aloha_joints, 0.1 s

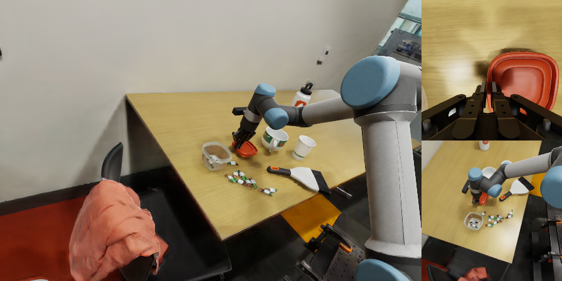R joints -211 -44 86 -135 -90 -16, 677 -243 49, 4 -1 -100, -26 -97 0, 7. Camera 296 644 661, 42 -71 -56, -71 -64 29
[-3.677, -0.766, 1.507, -2.357, -1.564, -0.275, 0.08]

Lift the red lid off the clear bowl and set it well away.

[-3.677, -0.743, 1.510, -2.380, -1.565, -0.274, 0.00]
